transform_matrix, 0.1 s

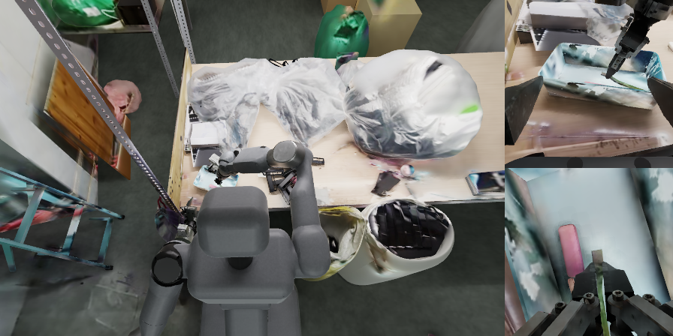R 500 158 31, 12 29 -95, 86 -50 -4, 8. L 362 219 135, 95 -16 -27, -16 -99 1, 88. Camera -177 -49 1339, 51 2 -86, 0 -100 -2
right matrix: 0.491 0.862 0.124 0.500 0.812 -0.504 0.292 0.158 0.315 -0.043 -0.948 0.031; gripper: 0.008
left matrix: 0.268 -0.165 0.949 0.362 -0.033 -0.986 -0.162 0.219 0.963 0.013 -0.270 0.135; gripper: 0.088

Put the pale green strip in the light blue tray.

right matrix: 0.490 0.863 0.125 0.501 0.810 -0.503 0.300 0.157 0.322 -0.046 -0.946 0.029; gripper: 0.023
left matrix: 0.268 -0.165 0.949 0.362 -0.032 -0.986 -0.162 0.219 0.963 0.013 -0.270 0.135
